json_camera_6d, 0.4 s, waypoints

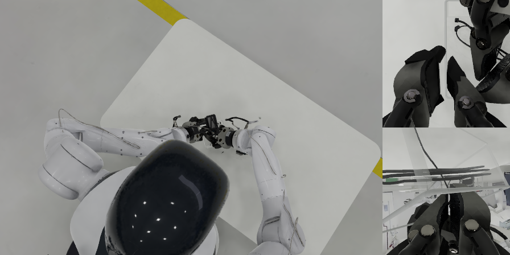R 64 29 1397, -68 -10 72, -38 89 -24, 1. L 56 -9 1387, 60 -28 75, 27 95 14, 1. Camera 1454, 0 -19 -98
{"right": {"position": [0.064, 0.029, 1.397], "rotation": [0.624, 0.439, 0.646, -0.380, 0.893, -0.240], "gripper": 0.001}, "left": {"position": [0.056, -0.009, 1.387], "rotation": [0.754, -0.122, -0.645, 0.272, 0.952, 0.138], "gripper": 0.001}}

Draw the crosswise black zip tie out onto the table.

{"right": {"position": [0.062, 0.038, 1.364], "rotation": [0.534, 0.304, 0.789, -0.315, 0.937, -0.149], "gripper": 0.000}, "left": {"position": [0.056, -0.017, 1.373], "rotation": [0.755, -0.122, -0.644, 0.277, 0.950, 0.144], "gripper": 0.000}}
